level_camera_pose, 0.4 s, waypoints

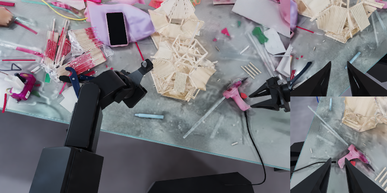R 402 603 279, -64 77 5, 6 -1 100, 34. L 8 592 302, 41 84 35, 65 1 -76, 42. Camera 699, 5 90 43, 100 -5 0
R601651320436577505506499600034 L502648325541584535565501424042

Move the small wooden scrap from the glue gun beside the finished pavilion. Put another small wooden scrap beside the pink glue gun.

R596658292440579483471499596035 L489659352535585540575500433042
